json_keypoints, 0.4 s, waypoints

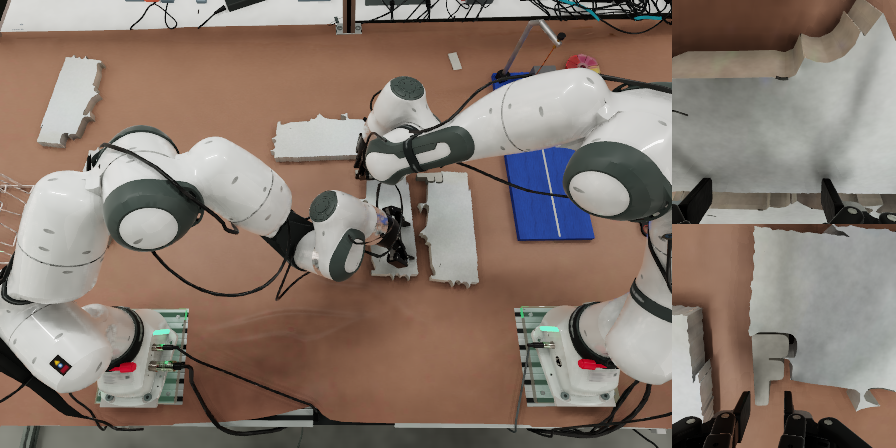R 440 -25 40, -3 24 -97, -100 -9 1, 32. L 235 -152 32, 2 -59 -81, 100 3 0, 88. Camera -64 18 1047, 33 2 -94, -1 -100 -2
{"right": {"points": [443.6, -53.3, 156.8, 465.5, -22.4, 40.0, 413.8, -27.2, 40.6]}, "left": {"points": [233.1, -80.9, 128.3, 289.3, -150.0, 31.5, 181.2, -153.6, 31.6]}}

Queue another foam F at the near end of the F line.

{"right": {"points": [448.3, -52.1, 135.9, 470.1, -20.8, 19.2, 419.1, -26.3, 19.5]}, "left": {"points": [232.2, -80.7, 119.7, 288.4, -149.7, 22.6, 180.2, -152.8, 22.5]}}
